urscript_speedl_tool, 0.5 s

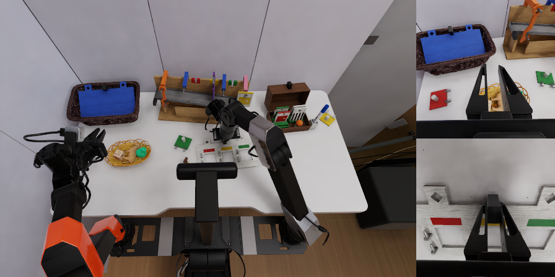R 73 833 471, -2 99 15, 99 0 13, 14. L -355 625 385, 15 26 95, 99 0 -15, 15. Camera 855, 0 87 50, 100 0 0

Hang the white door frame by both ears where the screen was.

speedl(in_tool([0.008, -0.003, -0.057, 0.00, 0.00, 0.00]), a=5) # right
rq_move(255) # right
speedl(in_tool([0.000, 0.000, 0.000, 0.00, 0.00, 0.00]), a=5) # left
rq_move(216) # left
